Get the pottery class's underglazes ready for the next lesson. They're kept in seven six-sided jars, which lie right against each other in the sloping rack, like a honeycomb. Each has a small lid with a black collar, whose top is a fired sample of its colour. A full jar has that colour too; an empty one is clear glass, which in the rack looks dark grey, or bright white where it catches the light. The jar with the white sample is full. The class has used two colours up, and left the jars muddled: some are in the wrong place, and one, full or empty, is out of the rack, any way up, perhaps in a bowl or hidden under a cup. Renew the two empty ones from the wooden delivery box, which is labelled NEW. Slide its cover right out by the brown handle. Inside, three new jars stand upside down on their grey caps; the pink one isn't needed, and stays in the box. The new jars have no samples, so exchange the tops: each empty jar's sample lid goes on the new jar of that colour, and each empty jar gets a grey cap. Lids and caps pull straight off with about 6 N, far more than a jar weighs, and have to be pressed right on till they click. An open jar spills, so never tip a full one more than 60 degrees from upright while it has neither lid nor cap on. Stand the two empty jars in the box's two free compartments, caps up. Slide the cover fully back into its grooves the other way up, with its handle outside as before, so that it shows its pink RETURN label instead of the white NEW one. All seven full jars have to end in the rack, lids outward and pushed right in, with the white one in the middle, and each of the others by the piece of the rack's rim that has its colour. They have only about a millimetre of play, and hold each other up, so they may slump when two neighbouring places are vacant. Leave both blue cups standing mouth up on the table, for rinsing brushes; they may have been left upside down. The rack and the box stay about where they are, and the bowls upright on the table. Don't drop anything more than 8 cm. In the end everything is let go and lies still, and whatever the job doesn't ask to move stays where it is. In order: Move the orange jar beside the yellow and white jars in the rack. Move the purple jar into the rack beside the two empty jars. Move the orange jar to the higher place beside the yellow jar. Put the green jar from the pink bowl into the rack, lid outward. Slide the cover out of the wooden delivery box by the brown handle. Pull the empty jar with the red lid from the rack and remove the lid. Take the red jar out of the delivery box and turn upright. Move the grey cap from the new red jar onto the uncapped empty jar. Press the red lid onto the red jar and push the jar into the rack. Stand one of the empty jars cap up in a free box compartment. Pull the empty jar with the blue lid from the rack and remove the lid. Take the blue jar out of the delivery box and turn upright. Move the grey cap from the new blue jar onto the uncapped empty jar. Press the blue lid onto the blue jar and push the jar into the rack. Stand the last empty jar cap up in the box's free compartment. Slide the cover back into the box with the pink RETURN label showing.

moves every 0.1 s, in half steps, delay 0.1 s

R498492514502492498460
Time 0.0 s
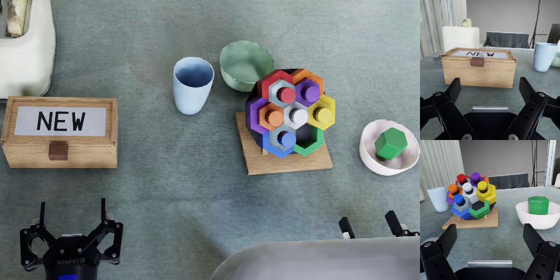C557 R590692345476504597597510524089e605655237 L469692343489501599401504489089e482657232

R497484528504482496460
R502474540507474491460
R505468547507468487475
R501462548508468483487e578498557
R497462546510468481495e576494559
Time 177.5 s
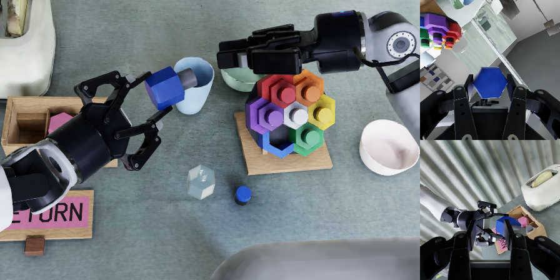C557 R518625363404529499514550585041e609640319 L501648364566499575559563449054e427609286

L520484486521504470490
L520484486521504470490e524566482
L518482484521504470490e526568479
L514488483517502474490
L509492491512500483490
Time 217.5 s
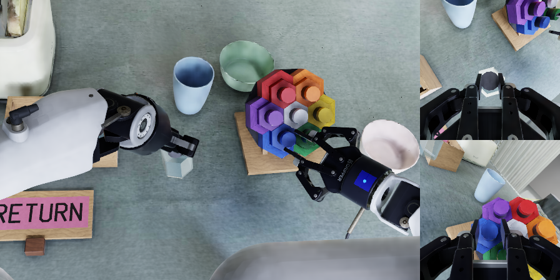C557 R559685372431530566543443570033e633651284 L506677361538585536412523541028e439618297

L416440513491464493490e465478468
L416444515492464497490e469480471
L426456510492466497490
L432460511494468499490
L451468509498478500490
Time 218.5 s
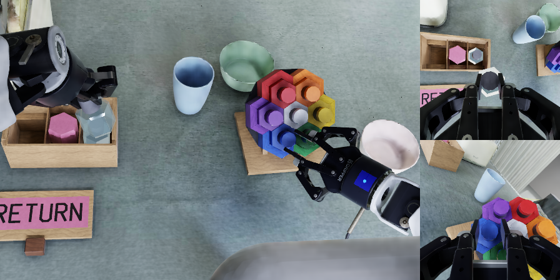C557 R559685372431530566543443570033e633651284 L473658365519589541405527487028e428608288

L442476516497464506490
L444480516499464506490
L448488519500472504490
L472492513501480506490
L475492511499474508490e572634508
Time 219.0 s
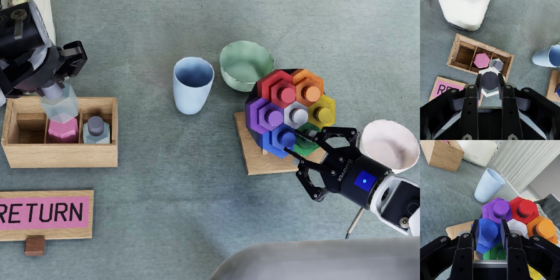C557 R559685372431530566543443570033e633651284 L460655368504591542411522461028e428608289

L468496513499462512490e597658516
L457514509497450508490e599652515
L456524497496452502490e580616507
L469524489494464497490e556578500
L489522489494480495490e530540497
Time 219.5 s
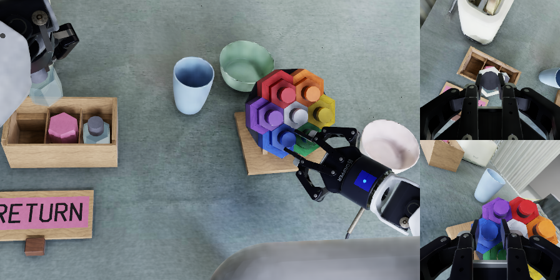C557 R559685372431530566543443570033e633651284 L453653371489590543417516447028e438623292

L502508498
hold
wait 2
L500488502498508496490
L498480504497516494490
L489454507495522489490
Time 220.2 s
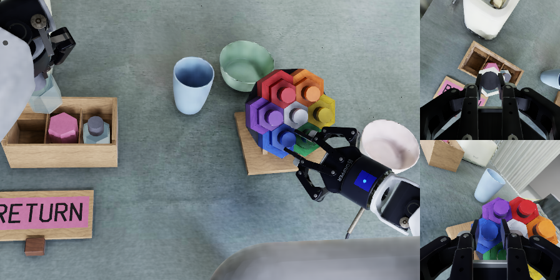C557 R559685372431530566543443570033e633651284 L453654370492591540418517446028e440626292

L489434507494528485490
L481412512494526483490
L481406512490524481490
L476404516484512482490
L474406517480502482490
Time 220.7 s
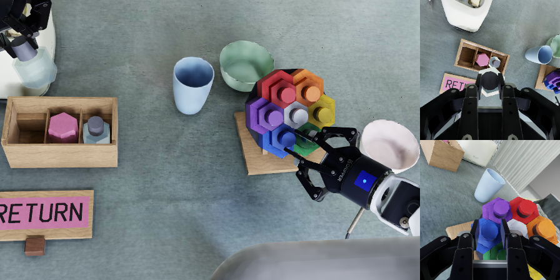C557 R559685372431530566543443570033e633651284 L452638372517594529411527463028e434610296

L476438518483486492490
L476470518487472505490
L487506511491468511490
L493522509495468513490
L495538506496470516490
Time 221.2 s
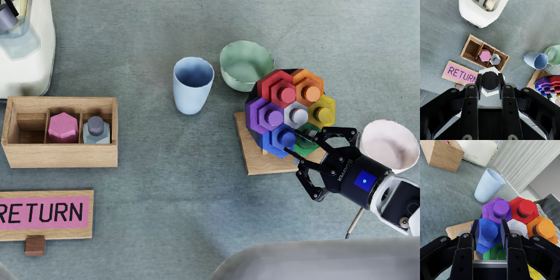C557 R559685372431530566543443570033e633651284 L447630375514597520421523443028e433593302

L493544507496474516490e517524514
L495528506497488510490e513518511
L504512500
hold
hold
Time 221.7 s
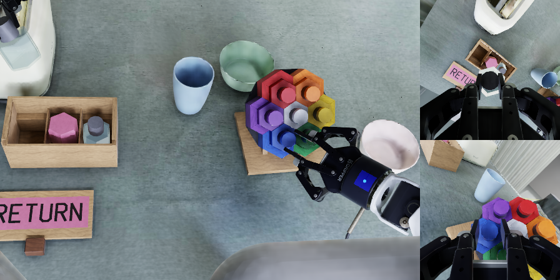C557 R559685372431530566543443570033e633651284 L446637376503598519428515432028e435597304

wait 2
L480518500500508496490
L460536498501514494490
L443550492501508492490
L441550492503504492490
L438550493503504492490e486504480
L460532494e489492489
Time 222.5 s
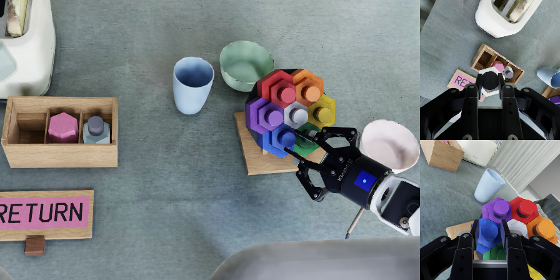C557 R559685372431530566543443570033e633651284 L436646375511597521424521439028e434601300

L464536496500484502490
L468552501504472502490
L478546496502480502490
L498536498499480508490
L508534503500470514490
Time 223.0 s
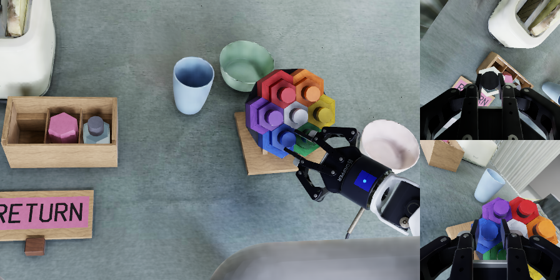C557 R559685372431530566543443570033e633651284 L427656374506597523433521429028e433605298

L522538504502470518490
L524536503502470520490
L540542502502468518490e616634527
L540552504502464520490e630624528
L532548497500470514490e603590519
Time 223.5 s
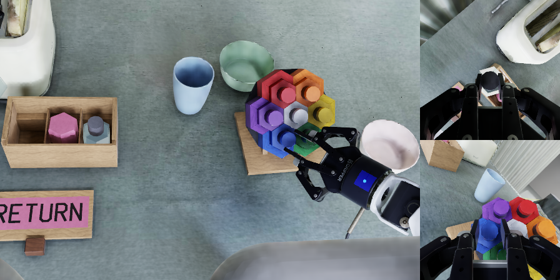C557 R559685372431530566543443570033e633651284 L430661377484595525446513417028e442619301

L527538493500480504490e569558509
L521524494498492496490e528524501
L504504498
hold
hold
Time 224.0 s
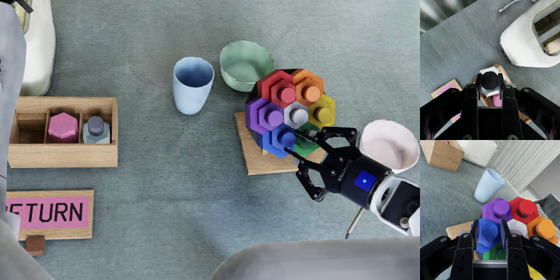C557 R559685372431530566543443570033e633651284 L433666376478595523455511411028e454629303

hold
L506502503504504498490
L510502503509508495490
L512504503511512491490
L514504503511512491490
L514504503513512491490e520528486
L515504506513512491490e524530486
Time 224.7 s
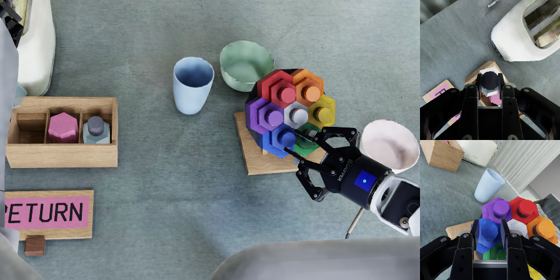C557 R559685372431530566543443570033e633651284 L436666378487593534448523418028e454633299

L518506504513512489490
L516504504513512489490
L512504503513510491490
L512504503511510491490
L510504503507508495490
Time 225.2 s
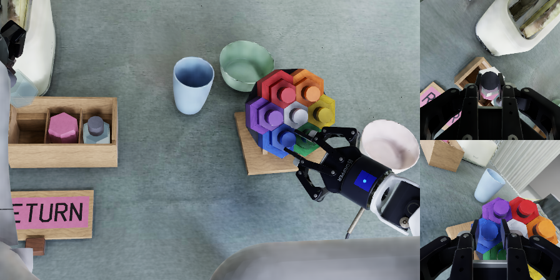C557 R559685372431530566543443570033e633651284 L439667379498590544444536425028e457638296

L510502503509508495490
L512500505511510493490
L508502501507506495490
L506502501504504496490
L506502503504504496490
